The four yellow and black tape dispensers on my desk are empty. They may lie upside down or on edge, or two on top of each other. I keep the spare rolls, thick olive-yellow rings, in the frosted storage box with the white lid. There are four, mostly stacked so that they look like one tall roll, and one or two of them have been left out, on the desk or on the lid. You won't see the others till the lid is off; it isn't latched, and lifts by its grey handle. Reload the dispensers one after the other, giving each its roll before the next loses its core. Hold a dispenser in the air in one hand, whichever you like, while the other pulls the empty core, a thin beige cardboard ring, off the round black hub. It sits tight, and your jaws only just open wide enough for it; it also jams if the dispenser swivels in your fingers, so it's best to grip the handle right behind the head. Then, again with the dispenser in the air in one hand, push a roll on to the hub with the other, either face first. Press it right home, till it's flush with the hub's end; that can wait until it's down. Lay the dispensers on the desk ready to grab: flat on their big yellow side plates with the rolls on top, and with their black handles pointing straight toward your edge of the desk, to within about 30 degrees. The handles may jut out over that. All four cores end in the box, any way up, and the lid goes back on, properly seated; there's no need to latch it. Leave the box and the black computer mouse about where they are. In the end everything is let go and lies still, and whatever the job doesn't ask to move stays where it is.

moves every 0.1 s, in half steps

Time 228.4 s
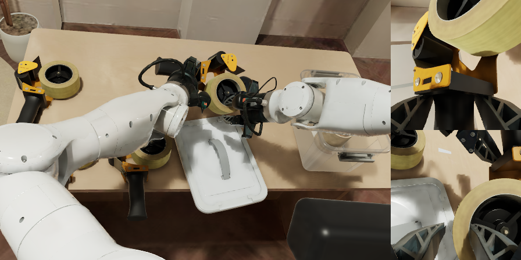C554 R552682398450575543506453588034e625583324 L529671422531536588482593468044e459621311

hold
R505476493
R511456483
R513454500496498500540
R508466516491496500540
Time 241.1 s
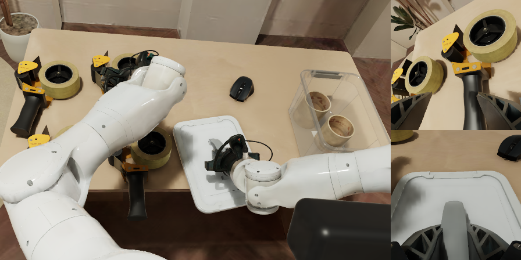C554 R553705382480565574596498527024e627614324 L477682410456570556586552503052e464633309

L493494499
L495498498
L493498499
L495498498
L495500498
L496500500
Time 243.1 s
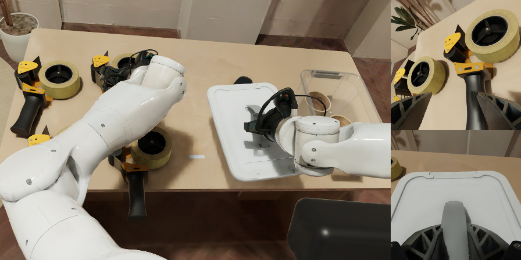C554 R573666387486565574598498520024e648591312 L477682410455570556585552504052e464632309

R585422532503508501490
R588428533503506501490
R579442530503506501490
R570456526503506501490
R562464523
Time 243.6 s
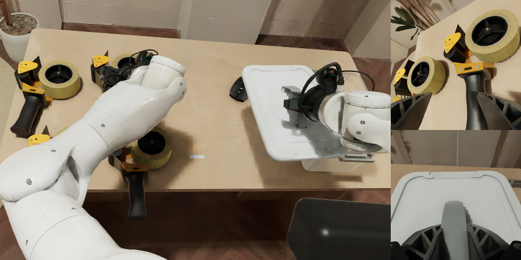C554 R592652394489565575599499516024e658587300 L477682410455570556585552504052e464632309

R543474518501504502490
R546476519
R556476520500504500490
R571470528502508499490
R543478518e513510482
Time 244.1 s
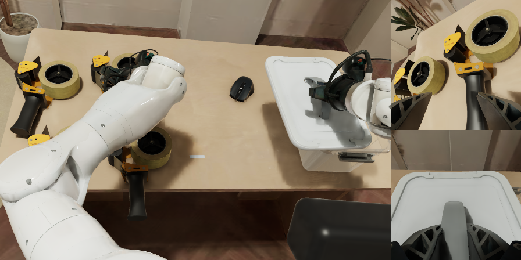C554 R605647398491565576599499512024e663586293 L477682410455570556585552504052e464632309

R546484519e513512482
R557486522503504501490
R575484526503506501490
R548488518
R551494518500504500490
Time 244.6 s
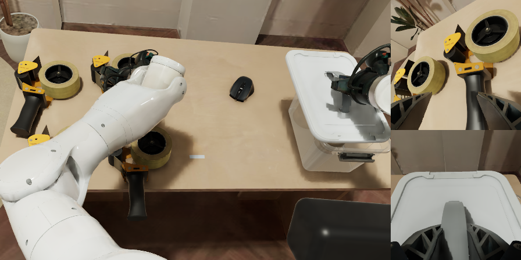C554 R618644403492564576599499510024e666589289 L477682410455570556585552504052e464632309

R559502521500504500490
R575504526502506499490
R547504516
R541522512500504500490
R539534513
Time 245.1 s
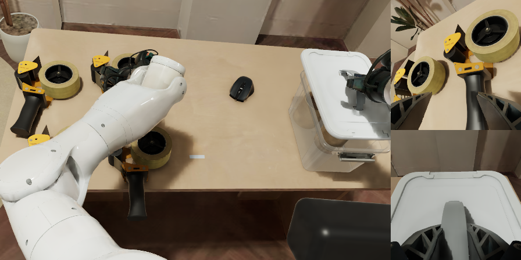C554 R630647407494564577600499508024e666590287 L477682410455570556585552504052e464632309

R543540513499506498490
R535530511
R520518508
R511516503
R504518503
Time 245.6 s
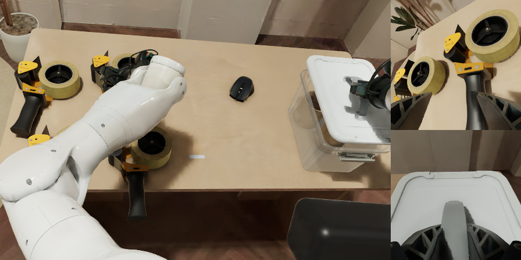C554 R637653409497564577600499505024e666591288 L477682410455570556585552504052e464632309

R504522503500502500490
R504518503
R504516503
R504514503
R503514501
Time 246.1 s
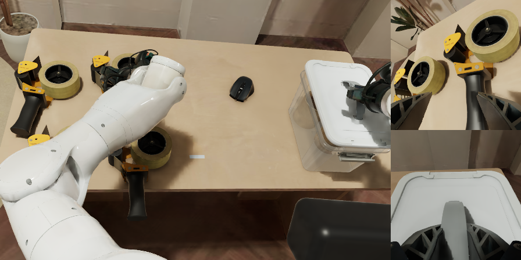C554 R637658409497564577600499504024e666592289 L477682410455570556585552504052e464632309

R503512501
R501508502
hold
hold
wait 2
R500510504
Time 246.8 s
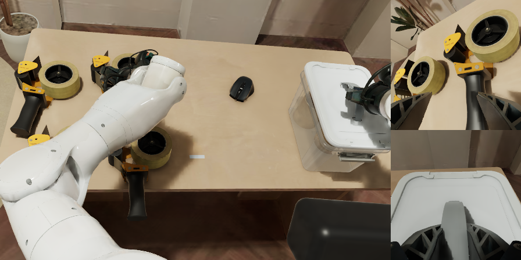C554 R638659410497564577600499504024e666593290 L477682410455570556585552504052e464632309

R501520506497502499490
R500522504
R500518504
R503510501
R502510499
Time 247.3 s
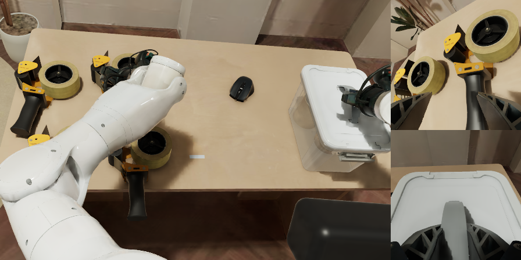C554 R638663411498565576600498504024e664593292 L477682410455570556585552504052e464632309

R500512500
R500516500
R500516500
R500508500499500498525
R500502500499500498525
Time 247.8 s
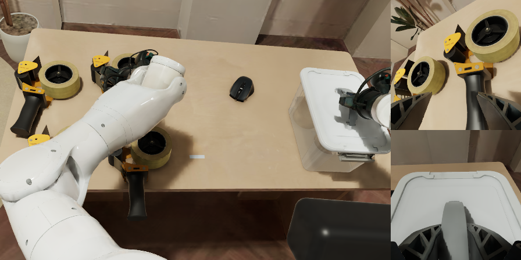C554 R637666411498565576600498504036e664594293 L477682410455570556585552504052e464632309

R500500500500500500521
hold
hold
hold
R501478493
R501456486
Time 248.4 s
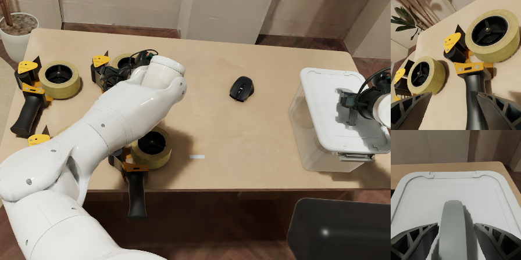C554 R638664409499566576600498504048e665593291 L477682410455570556585552504052e464632309

R499432478
R498422471
R498428474
R497440477
R497468486
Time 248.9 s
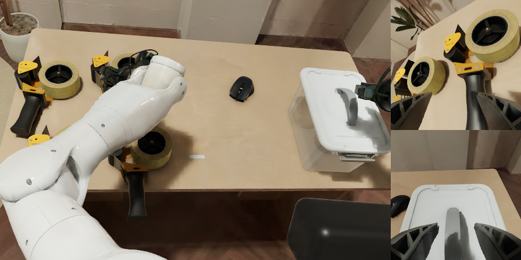C554 R639649403499565576600498504048e668592283 L477682410455570556585552504052e464632309

R496488497
hold
hold
hold
hold
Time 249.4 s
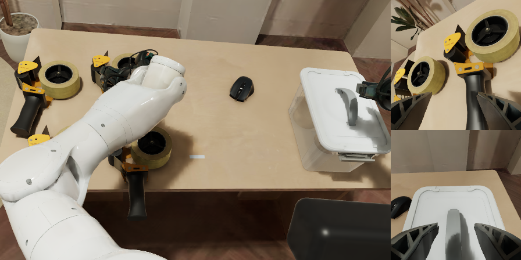C554 R638648403498565576600498504048e669591282 L477682410455570556585552504052e464632309

hold
hold
hold
hold
hold
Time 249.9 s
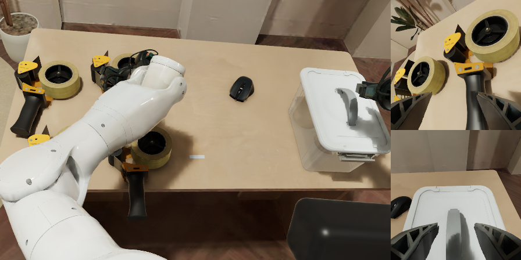C554 R638648403498565576600498504048e669591282 L477682410455570556585552504052e464632309

hold
hold
hold
hold
hold
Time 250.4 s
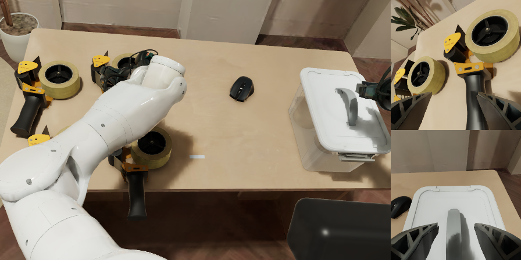C554 R638648403498565576600498504048e669591282 L477682410455570556585552504052e464632309

done
